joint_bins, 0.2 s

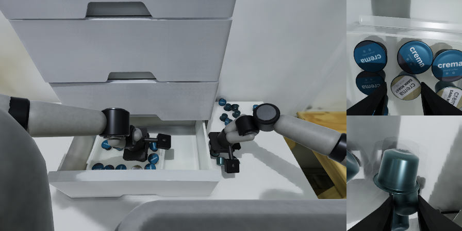R joints -22 51 -44 -115 -75 -46 -55, 429 -107 21, 20 14 -97, -11 99 12, 28. L joints -66 57 -95 -117 14 42 -24, 386 167 65, 17 -9 -98, -99 0 -17, 42. Torso joints 580. Base. Camera 64 61 589, 70 0 -72, 0 -100 0

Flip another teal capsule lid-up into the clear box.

128 128 128 128 130 128 128 73 126 130 128 126 129 126 127 118 128 128 128 128
